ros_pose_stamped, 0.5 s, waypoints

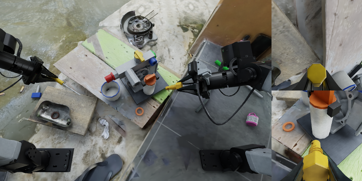R 259 -175 254, 9 81 -57, 99 -12 -1, 28. L 321 358 202, 7 -48 -88, 75 -56 36, 15. Camera 54 0 692, 39 0 -92, 0 -100 0
right_pose: {position: {x: 0.2588, y: -0.1747, z: 0.2539}, orientation: {x: -0.664, y: -0.588, z: -0.342, w: 0.310}}
right_gripper: {position: 0.0278}
left_pose: {position: {x: 0.3212, y: 0.3584, z: 0.2023}, orientation: {x: 0.880, y: 0.404, z: -0.071, w: 0.237}}
left_gripper: {position: 0.0154}

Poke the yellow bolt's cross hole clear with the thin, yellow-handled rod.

right_pose: {position: {x: 0.2586, y: -0.1745, z: 0.2541}, orientation: {x: -0.664, y: -0.588, z: -0.343, w: 0.310}}
right_gripper: {position: 0.0000}
left_pose: {position: {x: 0.2968, y: 0.3933, z: 0.1141}, orientation: {x: 0.760, y: 0.584, z: -0.226, w: 0.174}}
left_gripper: {position: 0.0000}
